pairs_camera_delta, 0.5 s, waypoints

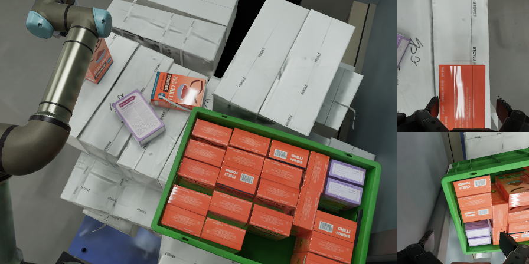R 365 346 768, 23 -7 97, -87 -47 17, 88. L -407 -318 1284, 0 36 93, -88 -44 17, 81. Camera 1271, 0 -36 -93

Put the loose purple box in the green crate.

L: position x=+93 y=+57 z=-29 rotation rx=+0.3 ry=+3.9 rz=+9.8 grip=+7
